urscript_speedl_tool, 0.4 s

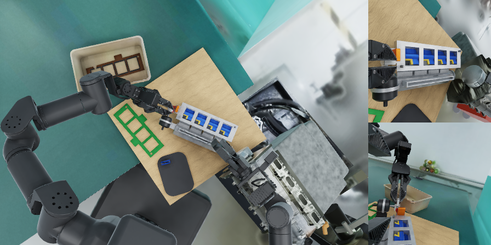R 109 1268 3, -63 23 74, 34 94 0, 100. L -62 1379 114, 66 70 -28, -39 0 -92, 12. Camera 1532, 0 100 5, 100 0 0

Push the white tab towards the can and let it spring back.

speedl(in_tool([0.000, 0.000, 0.000, 0.00, 0.00, 0.00]), a=5) # right
rq_move(19) # right
speedl(in_tool([0.002, 0.003, -0.001, 0.00, 0.00, 0.00]), a=5) # left
rq_move(230) # left
